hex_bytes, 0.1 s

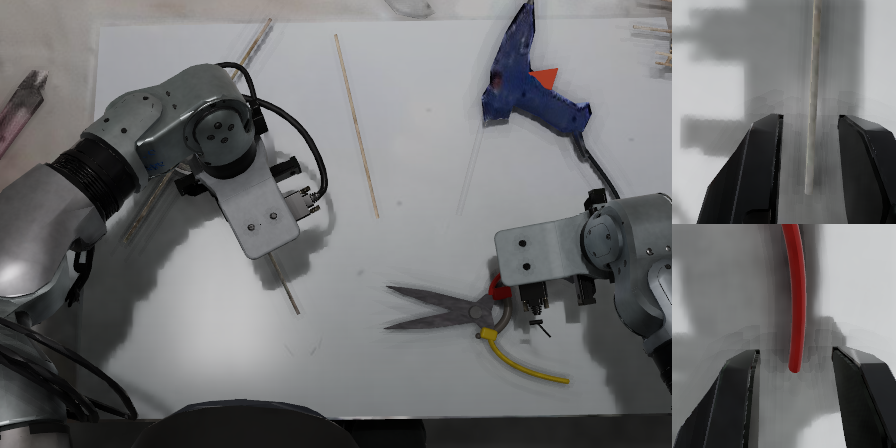R 277 811 79, -2 100 -1, -12 1 99, 23. L -21 805 111, 20 90 -39, -89 0 -45, 19. Camera 846, 7 99 13, 100 -7 0

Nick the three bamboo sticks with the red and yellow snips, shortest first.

812802840800800800B9C7F47F983E800800800C80
